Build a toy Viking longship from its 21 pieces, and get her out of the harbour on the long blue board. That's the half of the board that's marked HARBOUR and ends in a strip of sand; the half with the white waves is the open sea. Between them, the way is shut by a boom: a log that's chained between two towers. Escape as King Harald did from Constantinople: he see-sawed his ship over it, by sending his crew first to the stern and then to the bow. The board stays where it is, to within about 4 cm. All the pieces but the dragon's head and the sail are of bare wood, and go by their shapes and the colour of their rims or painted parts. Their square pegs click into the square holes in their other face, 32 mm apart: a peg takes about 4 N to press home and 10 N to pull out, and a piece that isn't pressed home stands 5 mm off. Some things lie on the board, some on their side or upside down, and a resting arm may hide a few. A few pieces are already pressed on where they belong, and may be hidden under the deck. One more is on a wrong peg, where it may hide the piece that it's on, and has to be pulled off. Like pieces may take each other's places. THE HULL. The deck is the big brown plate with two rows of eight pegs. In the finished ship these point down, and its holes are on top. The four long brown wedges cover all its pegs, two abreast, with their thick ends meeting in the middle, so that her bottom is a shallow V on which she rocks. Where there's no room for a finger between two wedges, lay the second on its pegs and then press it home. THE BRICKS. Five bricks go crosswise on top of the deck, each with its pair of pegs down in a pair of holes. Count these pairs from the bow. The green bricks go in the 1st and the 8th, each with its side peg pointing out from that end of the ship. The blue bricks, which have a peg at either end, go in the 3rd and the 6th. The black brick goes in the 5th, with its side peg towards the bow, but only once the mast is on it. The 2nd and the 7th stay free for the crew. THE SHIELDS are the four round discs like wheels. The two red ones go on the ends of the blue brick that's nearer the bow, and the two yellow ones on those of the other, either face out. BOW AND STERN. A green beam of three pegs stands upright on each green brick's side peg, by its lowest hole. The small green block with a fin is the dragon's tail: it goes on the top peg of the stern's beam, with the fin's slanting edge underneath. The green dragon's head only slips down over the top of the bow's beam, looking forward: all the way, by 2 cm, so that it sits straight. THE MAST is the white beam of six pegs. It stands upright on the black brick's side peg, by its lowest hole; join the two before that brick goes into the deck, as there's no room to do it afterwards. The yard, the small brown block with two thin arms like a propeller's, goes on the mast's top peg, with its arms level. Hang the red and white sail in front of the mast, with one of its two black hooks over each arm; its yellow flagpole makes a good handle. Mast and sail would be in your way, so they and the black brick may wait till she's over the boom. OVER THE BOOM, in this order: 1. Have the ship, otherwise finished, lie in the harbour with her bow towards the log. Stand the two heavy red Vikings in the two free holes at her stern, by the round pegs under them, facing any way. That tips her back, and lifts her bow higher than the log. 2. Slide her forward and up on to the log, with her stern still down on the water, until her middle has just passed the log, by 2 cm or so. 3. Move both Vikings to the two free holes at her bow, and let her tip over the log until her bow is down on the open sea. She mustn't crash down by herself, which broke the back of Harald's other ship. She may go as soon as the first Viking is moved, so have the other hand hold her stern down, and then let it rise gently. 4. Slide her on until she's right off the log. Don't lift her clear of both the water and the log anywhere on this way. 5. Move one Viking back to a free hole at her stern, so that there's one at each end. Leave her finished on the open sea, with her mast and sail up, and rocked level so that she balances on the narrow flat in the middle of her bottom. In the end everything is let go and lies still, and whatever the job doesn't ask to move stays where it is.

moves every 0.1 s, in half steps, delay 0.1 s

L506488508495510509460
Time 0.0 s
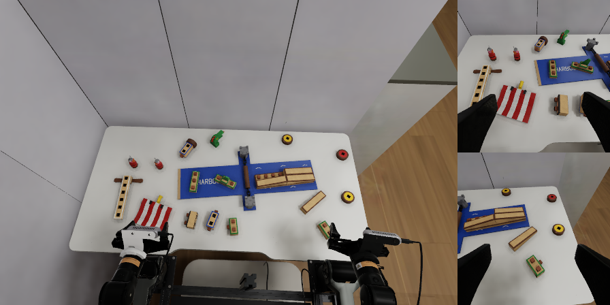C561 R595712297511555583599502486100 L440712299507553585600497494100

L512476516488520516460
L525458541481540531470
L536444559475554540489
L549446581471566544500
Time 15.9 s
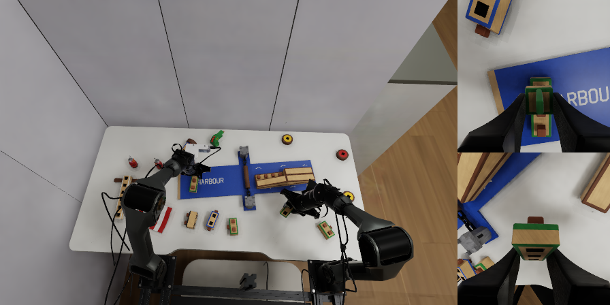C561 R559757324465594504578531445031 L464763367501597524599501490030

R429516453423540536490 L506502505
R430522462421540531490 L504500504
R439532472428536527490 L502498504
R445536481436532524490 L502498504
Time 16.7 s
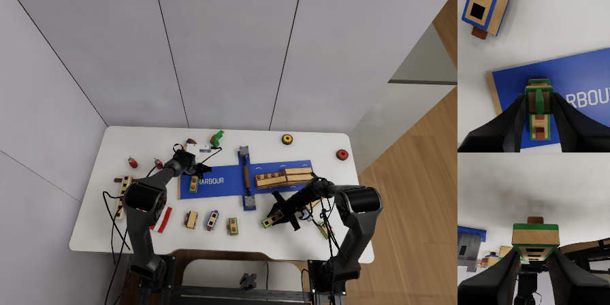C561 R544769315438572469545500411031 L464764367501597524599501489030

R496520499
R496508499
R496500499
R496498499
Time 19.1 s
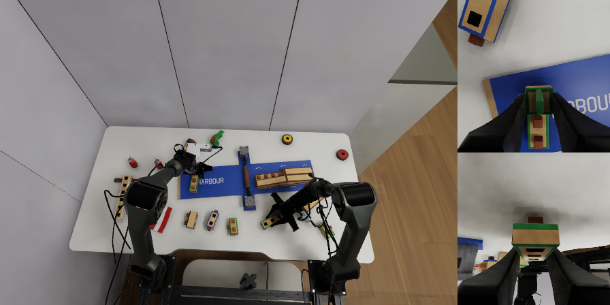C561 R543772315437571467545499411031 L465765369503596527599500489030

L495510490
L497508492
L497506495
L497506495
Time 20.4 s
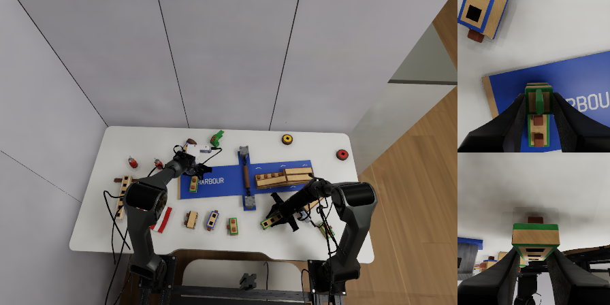C561 R543772315437571467545499411031 L465765368503596526599500489030

L495498490
L499492499
L500492503
L500492503
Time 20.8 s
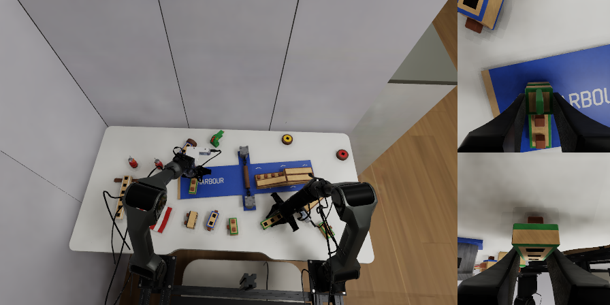C561 R543772315437571467545499411031 L464767366502597525599501489030

L500494503
L502496504
L502496504
L500496503
L500496503
L500496503
L500496503
L500496503
L500496503
L500496503
L500496503
L500498503
L501498501
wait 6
L497510495497500500490
L495524488493500502490
L495534479489502503490
L493544469486504504490
L491546468485504505490
L489546464482504505490
L489544464482498505490
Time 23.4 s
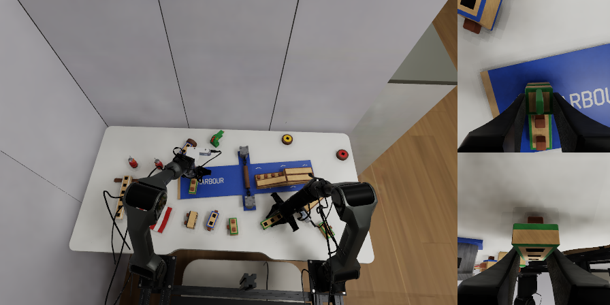C561 R543772315437571467545499411031 L464767366502597525599501488030

L491544465483492507490
L491544465483492504490
L490542467483494504490
L495520485493500502490
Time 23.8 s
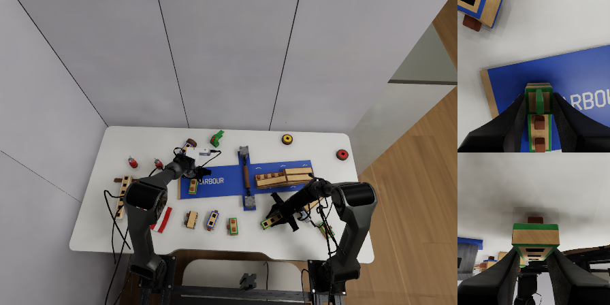C561 R543772315437571467545499411031 L464768366502597525599501490030

L500504500500504500490
L501502501
L502500504501502499490
hold
hold
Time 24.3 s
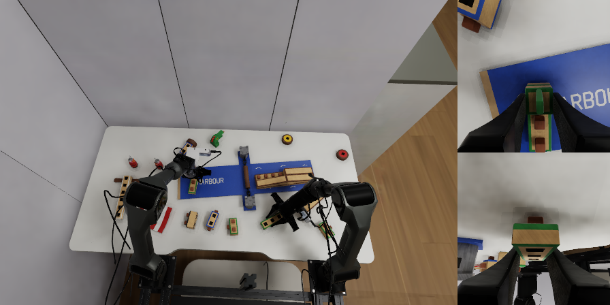C561 R543772315437571467545499411031 L464768366502597525599501488030

hold
hold
hold
hold
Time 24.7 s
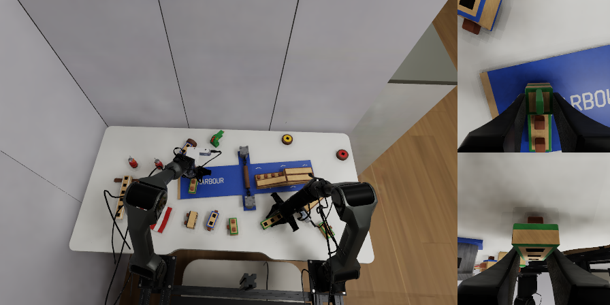C561 R543772315437571467545499411031 L464768366502597525599501488030

hold
hold
hold
R500500500500500500517
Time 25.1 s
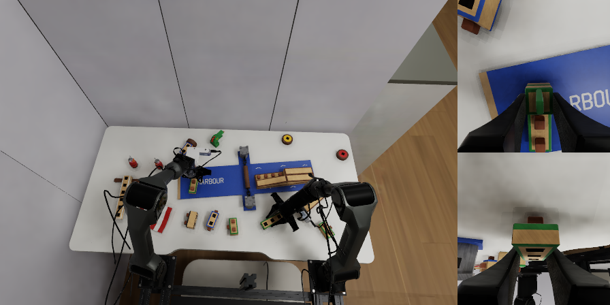C561 R543772315437571467545499411031 L464768366503597525599500488030

R500500500500500500517
R500500500500500500511
hold
hold
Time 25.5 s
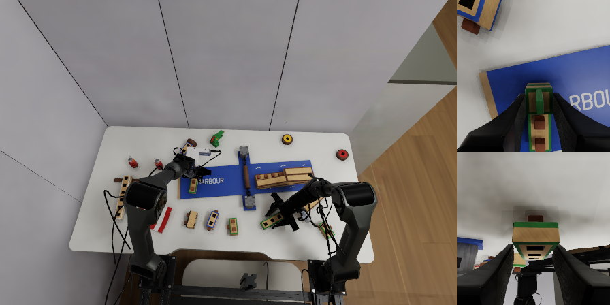C561 R543772315437571467545499411046 L464768366503597525599500488030

hold
R516482509 L500474500
R532462518 L500448500
R573452535509492490509 L477426498499516504490
R605454551518484476509 L455410500500530506490
R637464566530476457500 L430424497499546507490
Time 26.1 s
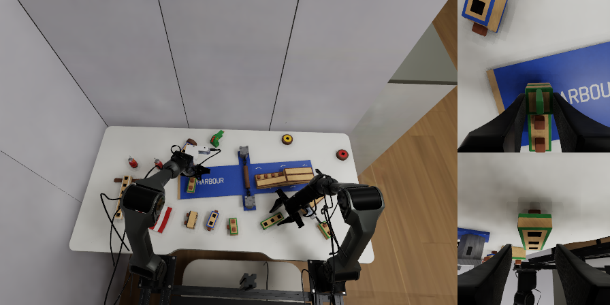C561 R550766318439572468547500412052 L462762366503597524599501484030

R654474573538474445500 L420442490499556507490
R662472577539478438500 L418464486499562507490
R662466580539482438500 L421476483498566506490
R628484566531488450500 L426494477497568503490
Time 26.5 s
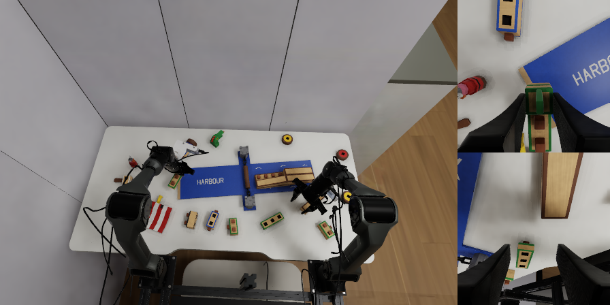C561 R574761329466591476559501420054 L449754365507597522589504455030

R595502553526492462500 L429506474496568502490
R554510535517496478500 L433520473497568497490
R526504525512498489500 L436534470496568496490
R512502516507500495500 L447550469495560493490
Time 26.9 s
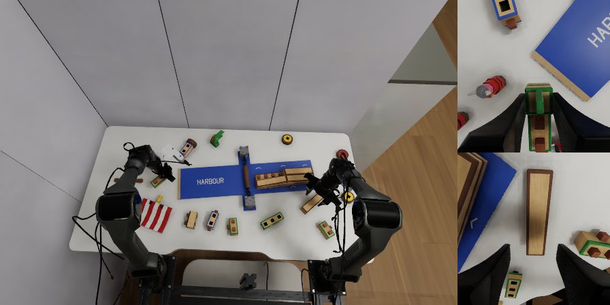C561 R588761335485598485563498423054 L435755363514597519567505426030

R508500512505500497500 L459560468497554492490
R506500514505500497500 L479554476498534493490
R506500514505500497500 L495544485498520496490
R505500510 L502538491499508499490
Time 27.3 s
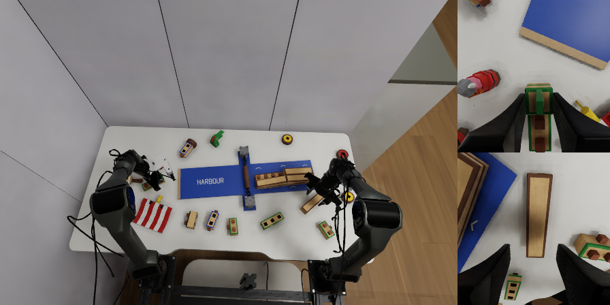C561 R588761336486598486564499423054 L427764359522597513546501411030

R503500508 L503536497
R500500506 L504524496
L504512496
L505504494
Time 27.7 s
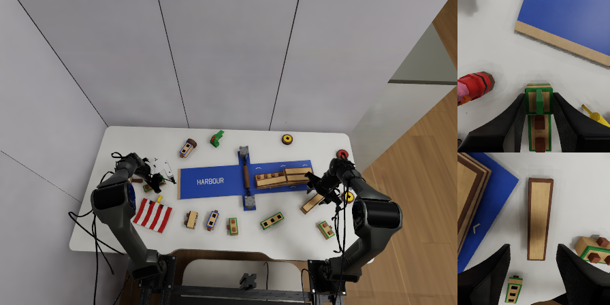C561 R589761337486598488563499423054 L427769359522597513544502410030

L504502493
L504502493
L504502493
L505502494
L504502496
L503500497
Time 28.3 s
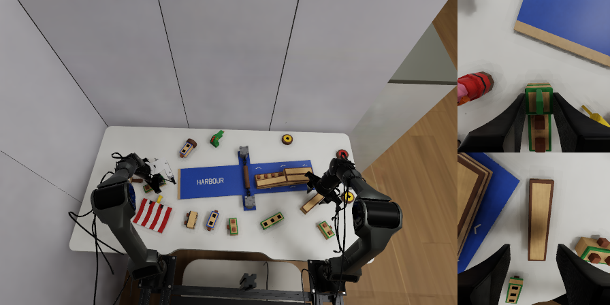C561 R589761337486598488563499423054 L427769359522597513544502410030

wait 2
R503516497
R504534493500504500500
R502546489
R500554482
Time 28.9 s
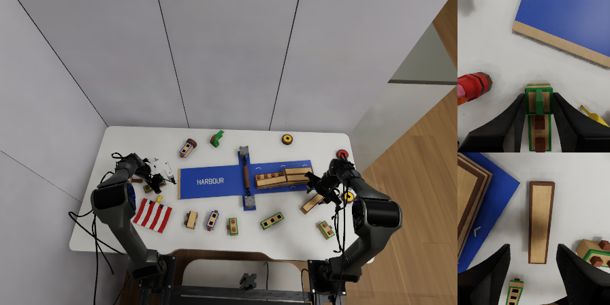C561 R589763337487599489563500422054 L428769359522597512544501410030

R496554480
R493552483
R494536486
R495520488
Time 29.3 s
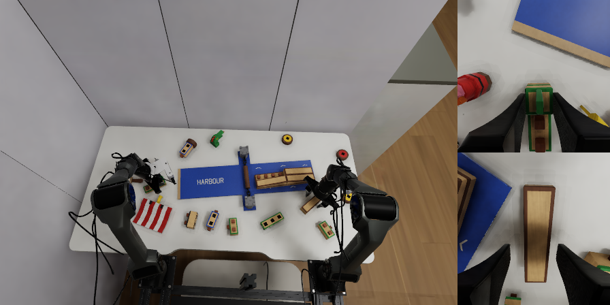C561 R590771337488599490562500422054 L428769359522597512544501410030

R495508488496500504463 L500500500500500500517
R494506486496500504463 L500500500500500500517
R494506486496500504478 L500500500500500500511
R494506486495500503488
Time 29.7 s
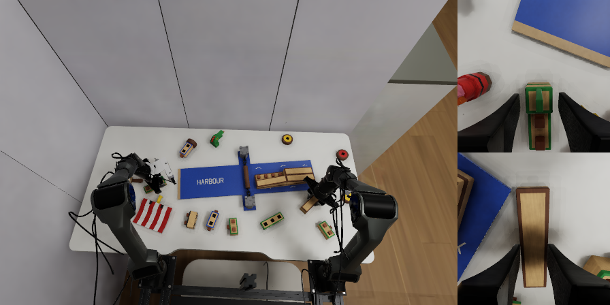C561 R590771337487599490562500422031 L428769359522597512544501410045

R494506486496500502488
R495506488496500502488
R495478488 L494478498
R497450489 L490456494
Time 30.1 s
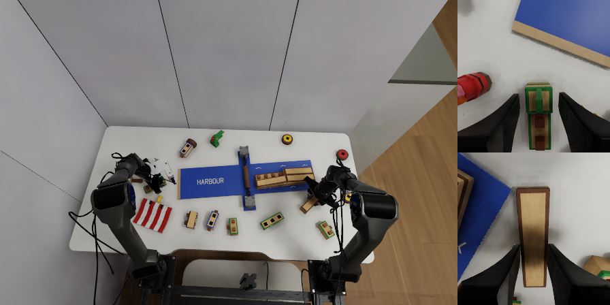C561 R590771337487599490562501422031 L428769358522597512544501410045

R490428502500478500490 L484438494
R486416525510454498490 L479426497
R479426548518430498490 L480446501
R476440557521416495490 L486470501
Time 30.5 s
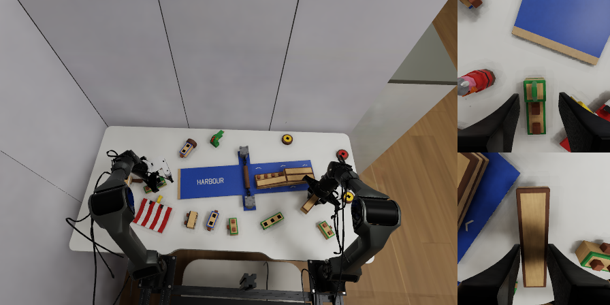C561 R587763336486598487572501430031 L427761357524596511543499410045

R472450558522408493490 L489486503
R469452558521406492490 L490490505
R466454556519406490490 L490490505
R465456554518406489490 L490490505
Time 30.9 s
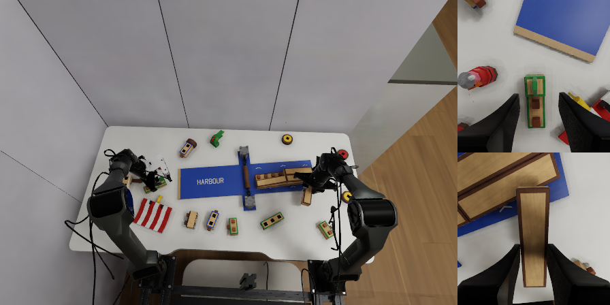C561 R582756345492599493596505474031 L426759357524597511544499410045

R463462553516406488490 L493492505
R462466552513406488490 L495494503
R459470549512406487490 L496496502
R456472549512406487490
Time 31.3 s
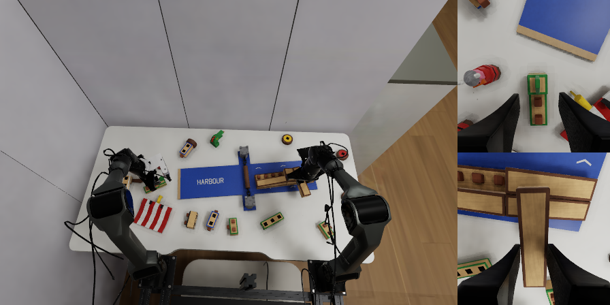C561 R574752353499600497597502526031 L426758357523597512544501410045

R452476548510406485490
R450480547509406484490
R447486544507406483490
R446492543507408483490
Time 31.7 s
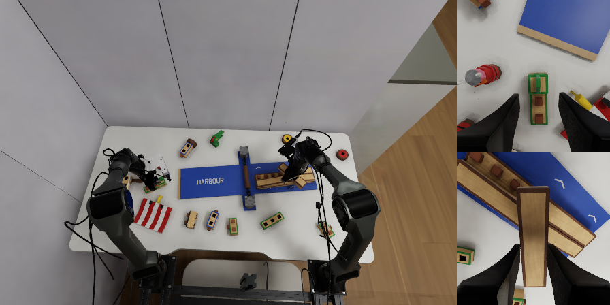C561 R566751359505600501570495571031 L425758358523597512544501410045

R441494542505408483490
R440496540505408483490
R440498537503410481490
R441502533503414481490
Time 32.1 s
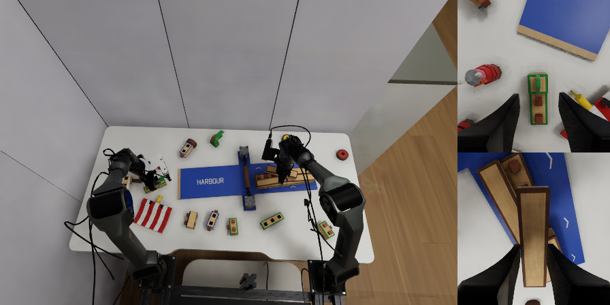C561 R555753364511599505525492597031 L425758357523597512544501410045

R458518527493438483490
R474532520486460485490
R492522515490482491490
R498504511497492495490
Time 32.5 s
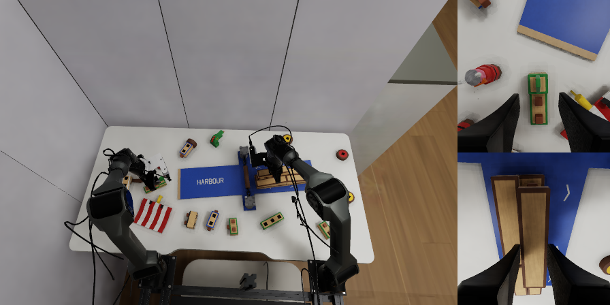C561 R548758366516599503491498600031 L425758357523597512544501410045

R500500508
R500500508
R502500510
R501500511
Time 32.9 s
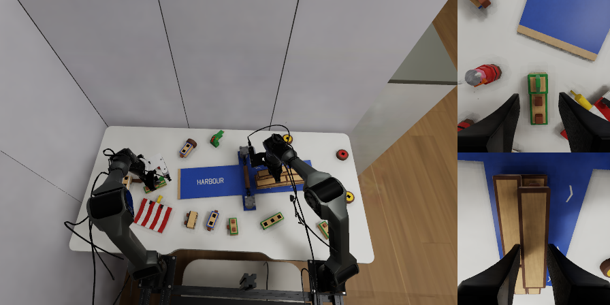C561 R548759366517599502490500600031 L425758357523597512544501410045

R500500508
R502498507
R502500507
R502500507
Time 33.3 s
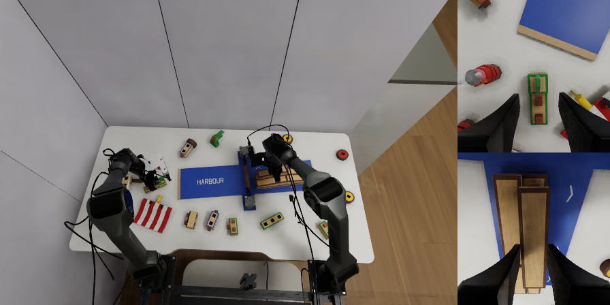C561 R548759366518598502490500599031 L425758357523597512544501410045

R500498506
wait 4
R489496501502502507490
R479492500502502513490
R477502501504502514490
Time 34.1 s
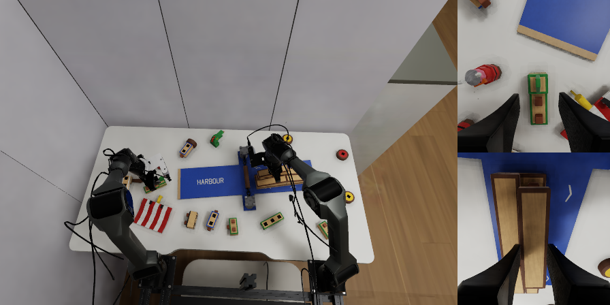C561 R548759367518598502489500599031 L425758357523597512544501410045

R479512500502502513490
R481512497501502511490
R481510497500502508490
R481510497500502508490
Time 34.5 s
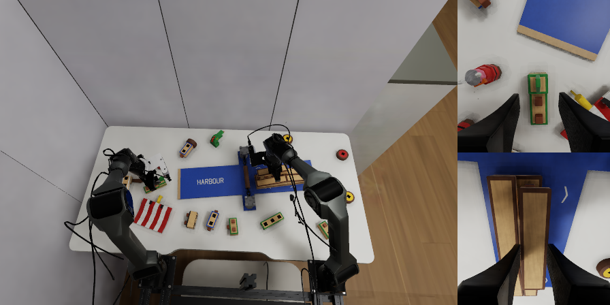C561 R548759368516599504489498599031 L425758357523597512544501410045

R481510497500502508490
R481510497500502508490
R481510497500502508490
R481510497500502508490
R481510497500502508490
R486500498500502508490
R489492498500502506490
R490486499
R493478499500500503490
R487480496499500507490
R484482491498500511490
R484486488498500511490
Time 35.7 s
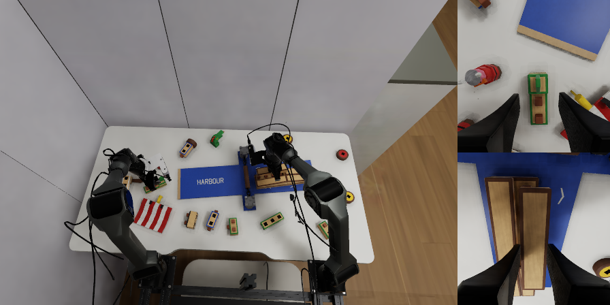C561 R547758368514599504488497599031 L425758357523597512544501410045

R484486488498500511490
R488484487499500510490
R492484488499502507490
R495482488
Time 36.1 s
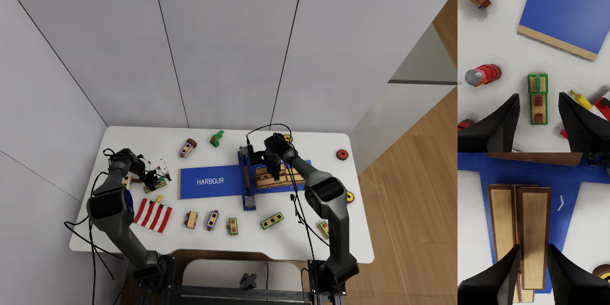C561 R545759368510599504487497599031 L425758357523597512544501410045

R495482490
R497482489
R497484489
R497486489
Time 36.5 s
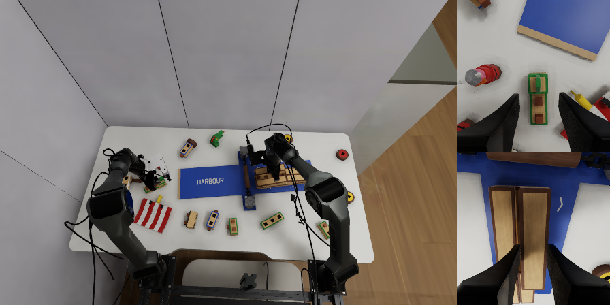C561 R545758368509599505487497599031 L425758357523597512544501410045

R498492493
R500498494
R501500496
hold
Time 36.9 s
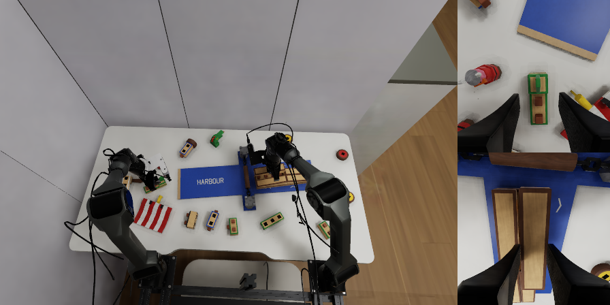C561 R544757368508600505488496599031 L425758357523597512544501410045

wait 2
R501506499
R503512497499500499490
R503518497
R503522500
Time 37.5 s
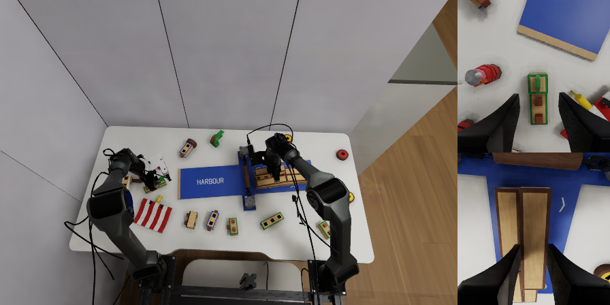C561 R545757367508600503488498599031 L425758357523597512544501410045

R503524500
R503524503
R504524501
R507522498
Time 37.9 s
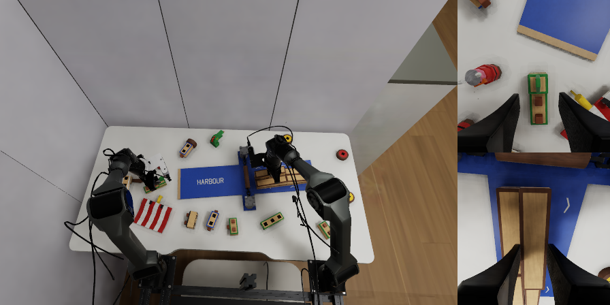C561 R545759366508600503488498599031 L425758357523597512544501410045

R508520500
R510516498
R506512500
R504510501
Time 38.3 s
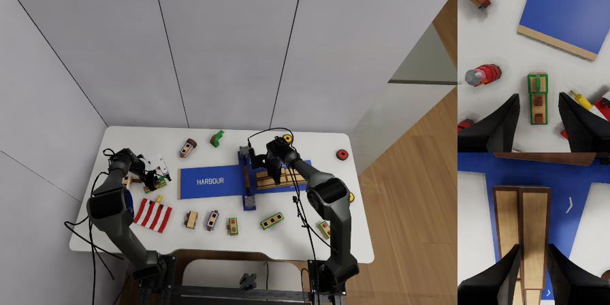C561 R546762366508600504488497599031 L425758357523597512544501410045

R504510501
R504512501
R503514503
R500514503
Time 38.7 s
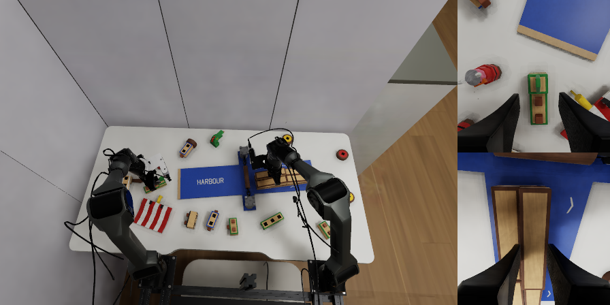C561 R546762365508600504488497599031 L425758357523597512544501410045

R500516503
R500518503
R500518503
R500520503
R500518503
R500516503
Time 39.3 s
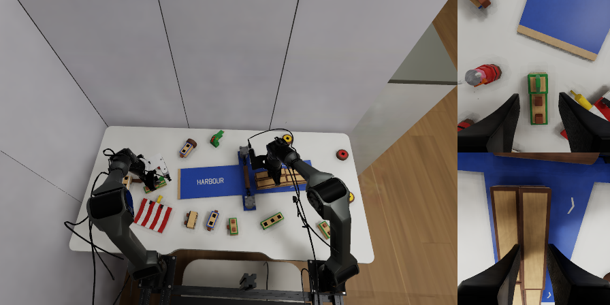C561 R546763365508600504488497599031 L425758357523597512544501410045

R500514503
R500512503
R500510503
R500508503
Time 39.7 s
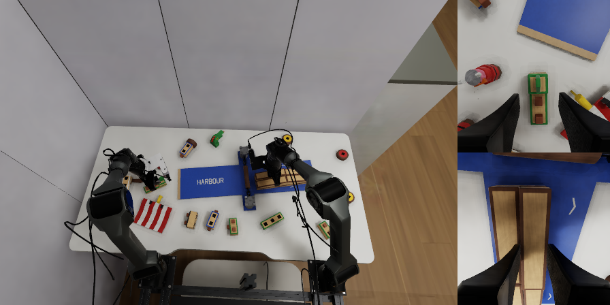C561 R546764365508600503488498599031 L425758357523597512544501410045

R500506503
hold
hold
R499500501500502500514
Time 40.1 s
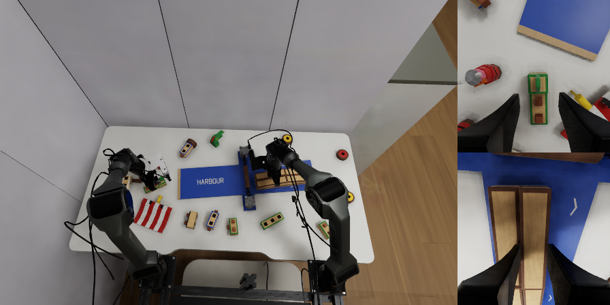C561 R546765365508600503488498599031 L425758357523597512544501410045

R501500501500502500511
R501500501500500500506
hold
hold
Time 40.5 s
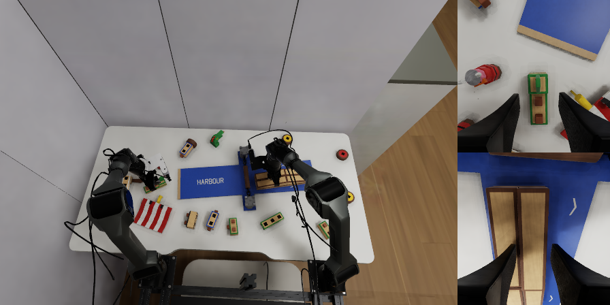C561 R546765366508600503489498599040 L425758357523597512544501410045

hold
R496488499
R490478499499498504500
R480476498498498509500
R471476496495496512500
R477480493496496510500
R485486492496498507500
